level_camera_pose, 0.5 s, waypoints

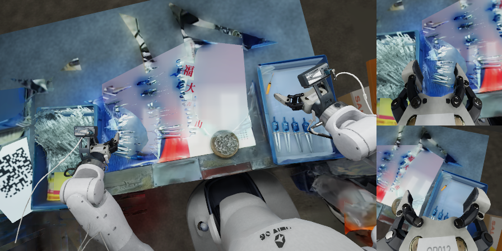R 268 660 204, -39 57 72, 89 2 46, 126. L -376 765 59, -6 67 74, 100 6 2, 79. Camera 896, -9 99 12, 100 9 0
R567665301461557572589502546126 L406691265494567574600506502079

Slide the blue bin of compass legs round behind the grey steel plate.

L386694272491574567599511501044
